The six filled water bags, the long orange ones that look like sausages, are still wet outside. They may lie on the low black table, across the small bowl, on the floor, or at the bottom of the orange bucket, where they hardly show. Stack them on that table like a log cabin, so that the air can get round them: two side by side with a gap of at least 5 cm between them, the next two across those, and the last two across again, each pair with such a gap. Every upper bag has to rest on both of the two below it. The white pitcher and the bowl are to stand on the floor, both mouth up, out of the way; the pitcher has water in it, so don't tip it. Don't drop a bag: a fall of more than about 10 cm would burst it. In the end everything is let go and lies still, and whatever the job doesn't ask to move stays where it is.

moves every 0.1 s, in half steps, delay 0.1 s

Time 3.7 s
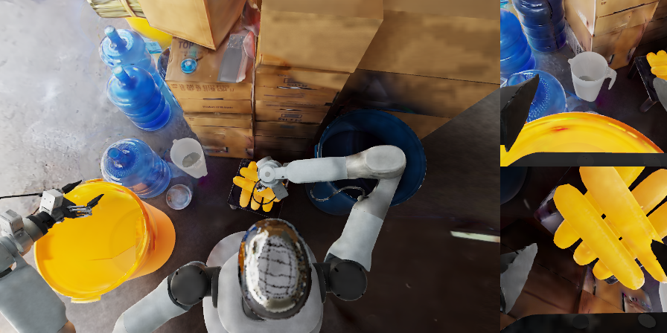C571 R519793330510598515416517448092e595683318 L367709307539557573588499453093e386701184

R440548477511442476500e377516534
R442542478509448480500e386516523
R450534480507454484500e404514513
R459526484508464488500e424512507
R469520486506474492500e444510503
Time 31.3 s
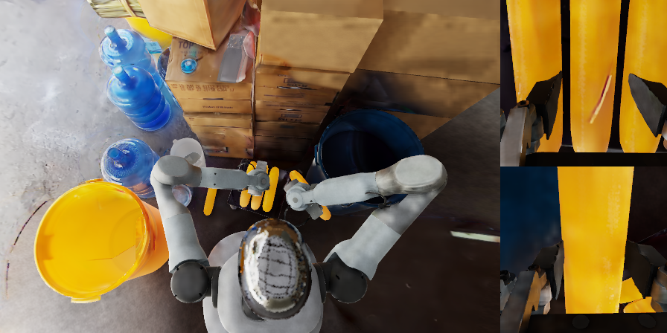C571 R562788317531593522425538445047e611664303 L508828337505598517597499478056e426708316

L503514503
L503512503
L503512503
L504510502
L504508502
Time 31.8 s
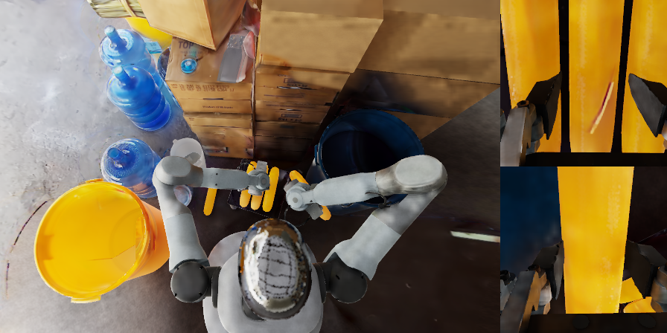C571 R562788317531593522425538445047e611664303 L508831338505598517597499478056e428710316

L504504502
L504502502
hold
hold
hold
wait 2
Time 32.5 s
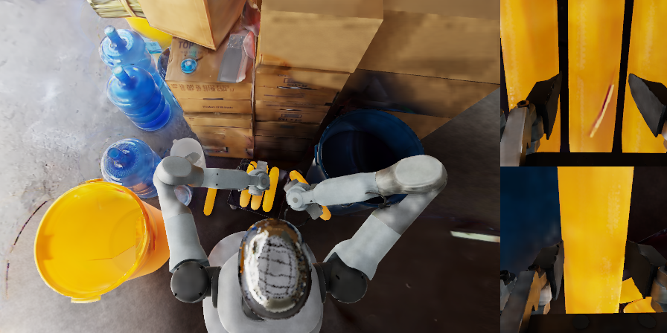C571 R562788317531593522425538445047e611664303 L508832338505598517597499478056e428710316

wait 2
L500504500
L500510500
L499512502
L499508502
L499508502
L501510503e511496505
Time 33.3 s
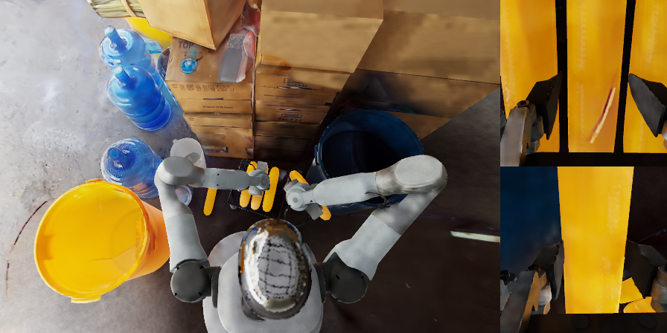C571 R562788317531593522425538445047e611664303 L508834338505598517597499477056e429711316

L501512503e513496506
L500508504
L498508505
L500510504
L499510502
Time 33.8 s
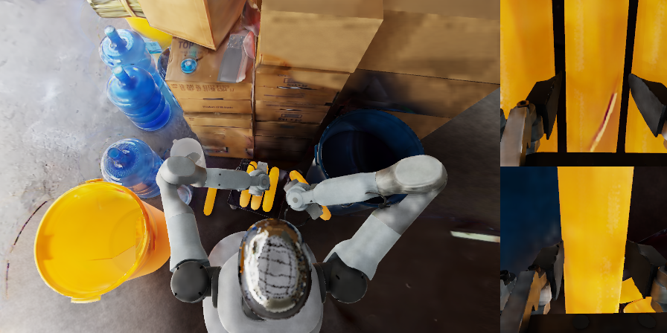C571 R562788317531593522425538445047e611664303 L508836338505598517597499477056e430711317

L501510503
L501510503
L501512503
L499510502
L499504502e509494504
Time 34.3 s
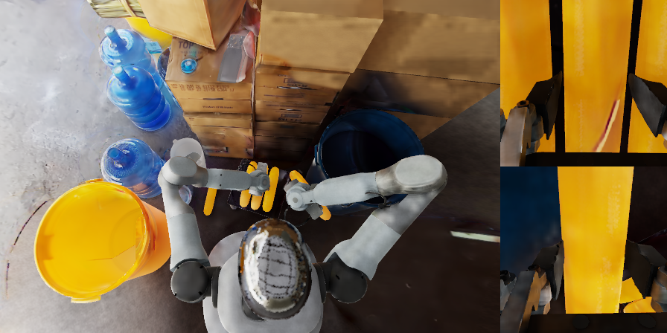C571 R562788317531593522425538445047e611664303 L509839339505598517597499477056e431713317

Le509492504
L500498504
L498498504
hold
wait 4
L500500500500500500460
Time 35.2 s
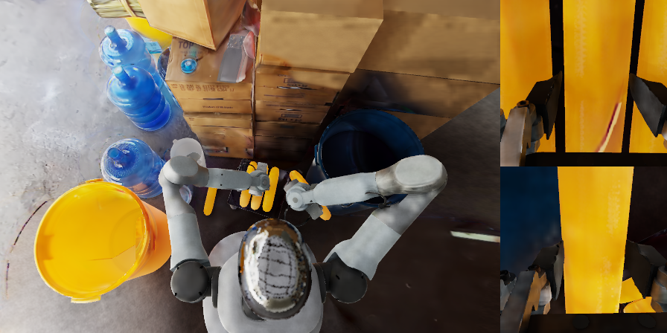C571 R562788317531593522425538445047e611664303 L509840339505598517597499477056e432712317

L500500500500500500460
L500498500502500501460
L500498500502500501460
L500492500500500500460
L500486500500500500460
